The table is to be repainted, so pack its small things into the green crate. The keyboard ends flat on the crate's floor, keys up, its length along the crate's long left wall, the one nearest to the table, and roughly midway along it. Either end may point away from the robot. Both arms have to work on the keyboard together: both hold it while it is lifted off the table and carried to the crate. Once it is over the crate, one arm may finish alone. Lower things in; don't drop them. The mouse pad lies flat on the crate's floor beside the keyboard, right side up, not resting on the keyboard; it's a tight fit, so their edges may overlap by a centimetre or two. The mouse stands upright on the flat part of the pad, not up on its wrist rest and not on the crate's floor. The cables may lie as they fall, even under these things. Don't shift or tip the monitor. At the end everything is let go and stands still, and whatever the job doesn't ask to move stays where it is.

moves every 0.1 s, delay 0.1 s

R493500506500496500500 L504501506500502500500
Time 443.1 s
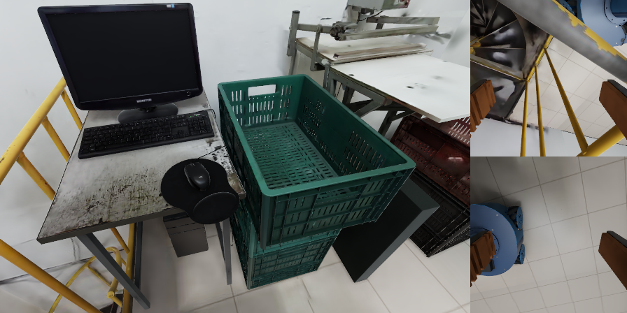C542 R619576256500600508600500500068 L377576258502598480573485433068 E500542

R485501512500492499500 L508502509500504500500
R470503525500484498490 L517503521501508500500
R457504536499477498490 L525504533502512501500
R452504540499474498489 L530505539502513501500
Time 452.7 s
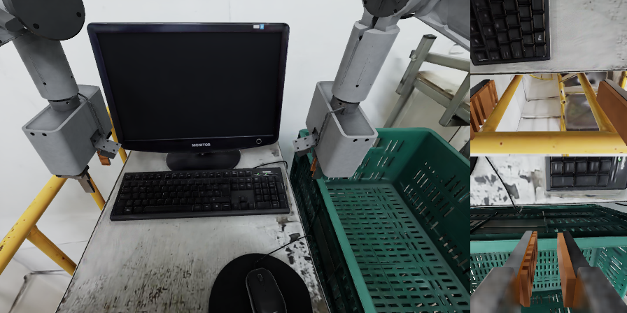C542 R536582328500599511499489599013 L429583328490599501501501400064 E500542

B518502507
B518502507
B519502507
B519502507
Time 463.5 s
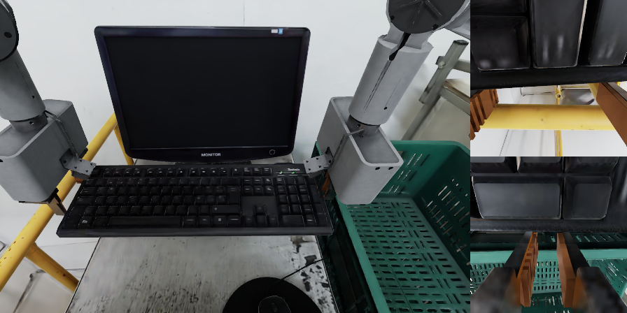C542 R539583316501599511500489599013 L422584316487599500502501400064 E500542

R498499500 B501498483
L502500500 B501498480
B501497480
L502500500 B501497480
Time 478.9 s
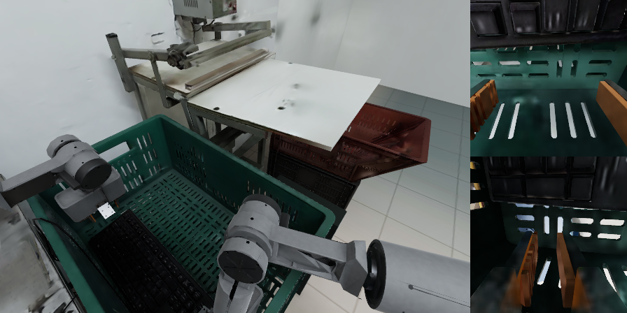C542 R488638268486598485565521573012 L401639348480596519433500426064 E500542

R501433504 L502433501
R500433504 L502434502
R500434504 L503434502
R501436505501501500500 L505435499
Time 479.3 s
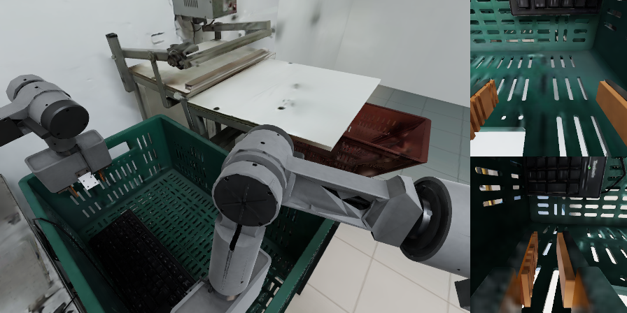C542 R488609269486598485565521573012 L401611348480596519433500425064 E500542

R501439506502502500500 L506437497501499500500
R507457516507511499511 L516450483499493497500
R513473526511520499511 L525461468498489495500
R517485534514524500517 L531472458497486493500
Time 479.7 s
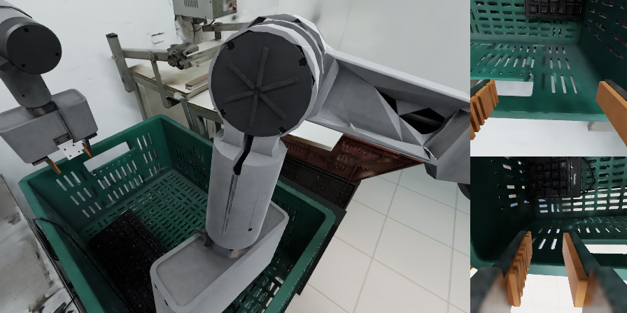C542 R491588274486599493574515565022 L407587343481597516439502421064 E500542

R519492537516528500514 L534477451496484492500
R520494538516528499517 L536480449496484492500
R520493538516528499514 L535480450496484492500
R519494536516527499516 L534480452496485492504
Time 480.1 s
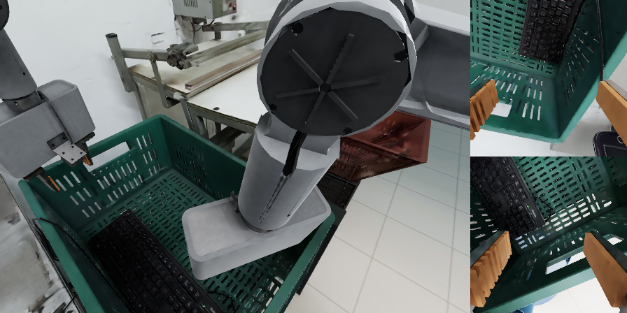C542 R499584290490597522595503530049 L422577322491599507462503408064 E500542

R519494535515526499512 L534480452496485492500
R513496524510518500507 L524486466497489495500
R508498514507511499505 L514491479499494497500
R504499507503505499500 L507495490500497498500
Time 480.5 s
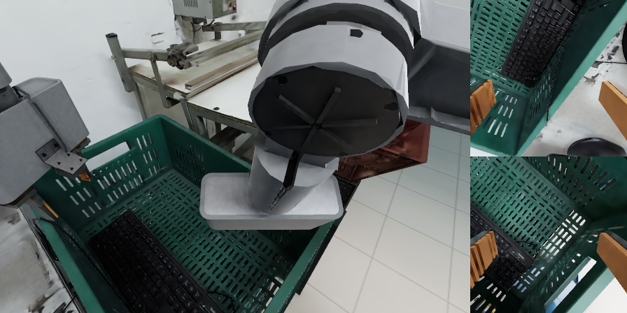C542 R506582302501591541600500498067 L434571304499600501481501402067 E500542

L501498498
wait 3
B499498505
B497497511
B496495516
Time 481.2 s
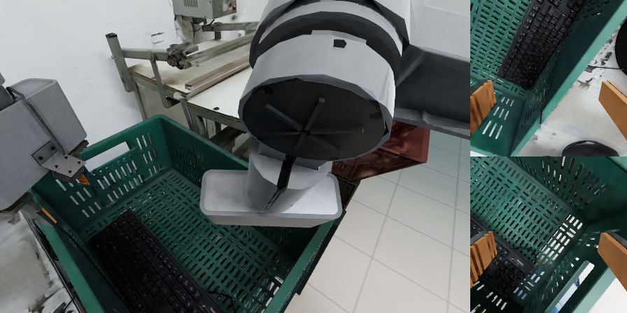C542 R506582303502590543600500495067 L435570303500600501482501402067 E500542

B495494518
B495493520
B495493520
B495493520
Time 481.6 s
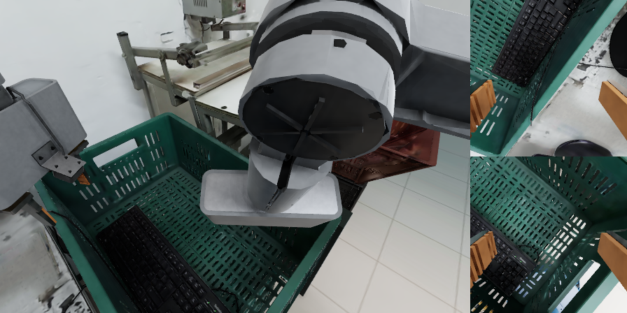C542 R506582303502590543600500495067 L435570303500600501482501402067 E500542

B495494520
B495494520
B495494520
B495493520
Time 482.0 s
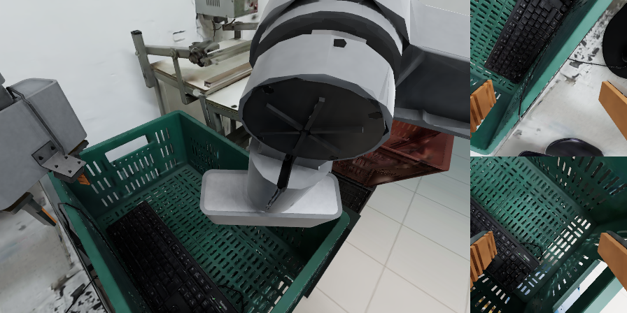C542 R506582303502590543600500495067 L435570303500600501482501402067 E500542

B495493520
B495493520
B495493520
B495493520
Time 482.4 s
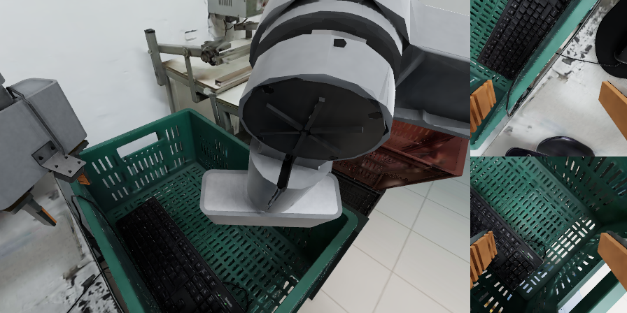C542 R506582303502590543600500495067 L435570303500600501482501402067 E500542

B495494520
B494494520
B494494520
B494493520
